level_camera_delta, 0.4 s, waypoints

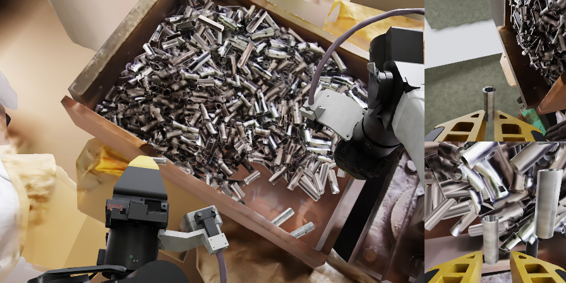R 221 655 242, 4 100 8, 61 -9 79, 21. L -82 527 179, 5 16 99, -19 97 -15, 5. Camera 702, 0 93 37, 100 0 0

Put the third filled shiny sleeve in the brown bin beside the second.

R499516499496500500501 L500500500500500500495
